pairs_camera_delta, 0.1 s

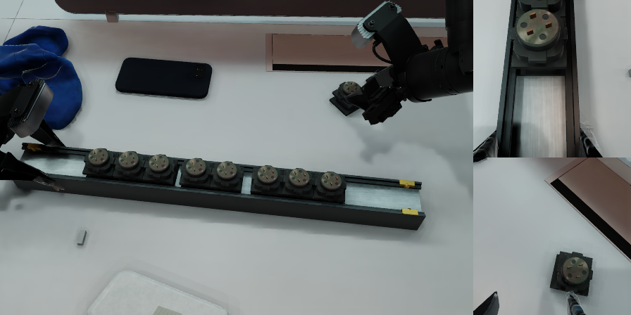R 181 -96 695, -51 3 86, 69 -59 43, 49. L -259 5 679, 70 49 52, -12 79 -59, 54. Camera 593, 0 -58 -81

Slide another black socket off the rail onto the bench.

R: position x=-8 y=+56 z=-35 rotation rx=-0.2 ry=-9.6 rz=-13.3 grip=+7 | L: grip=-41
